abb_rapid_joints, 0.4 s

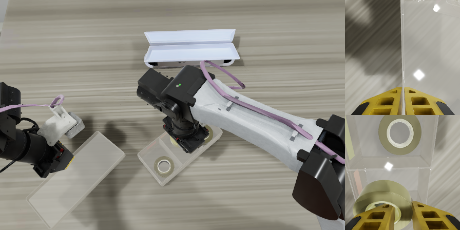R joints 51 126 108 -76 0 102, 259 10 90, -3 -5 -100, -78 -62 6, 17. L joints 9 78 55 -67 22 50, 220 282 120, 7 -37 -93, -66 -71 24, 2. Camera 39 51 766, 39 -2 -92, -4 -100 0
T_ROB_R: MoveAbsJ [50.9,125.5,108.3,-76.3,0.1,102.2], vmax, fine, tool0;
T_ROB_R: g_MoveTo 16.6;
T_ROB_L: MoveAbsJ [8.9,77.6,54.7,-66.9,22.4,49.9], vmax, fine, tool0;
T_ROB_L: g_MoveTo 1.6;

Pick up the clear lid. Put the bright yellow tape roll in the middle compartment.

T_ROB_R: MoveAbsJ [51.4,124.1,104.4,-71.4,-0.3,104.1], vmax, fine, tool0;
T_ROB_R: g_MoveTo 0.0;
T_ROB_L: MoveAbsJ [-5.4,71.7,52.1,-70.9,28.0,41.8], vmax, fine, tool0;
T_ROB_L: g_MoveTo 0.0;
